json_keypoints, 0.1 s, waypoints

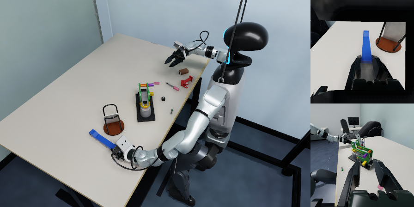R 313 -107 184, 29 94 -17, 96 -30 0, 30. L 311 378 38, 94 -4 -33, -5 -100 -1, 25. Camera -94 711 843, 35 -59 -73, -86 -52 1
{"right": {"points": [277.8, -220.4, 204.5, 289.1, -100.1, 184.3, 336.8, -114.8, 184.4]}, "left": {"points": [198.2, 383.0, 77.9, 310.0, 355.2, 37.6, 312.4, 400.5, 38.2]}}

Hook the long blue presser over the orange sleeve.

{"right": {"points": [277.4, -220.3, 204.8, 289.1, -100.0, 184.6, 336.5, -115.0, 184.2]}, "left": {"points": [211.9, 381.6, 125.4, 325.4, 366.2, 88.2, 326.3, 386.2, 88.1]}}
